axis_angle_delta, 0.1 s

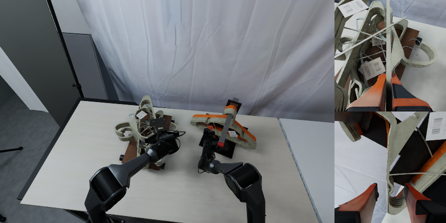R 487 -167 147, 98 -20 -8, -16 -43 -89, 44. L 397 110 194, 64 23 -73, 33 -94 -1, 6. Camera -95 46 946, 66 4 -75, 9 -100 2

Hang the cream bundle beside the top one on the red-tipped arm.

right position: -3.3 2.4 -2.5; rotation: 0.54 0.54 0.64 3.7; gripper: 4.4
left position: -1.1 0.3 3.5; rotation: 0.67 -0.32 -0.67 9.0; gripper: 0.0
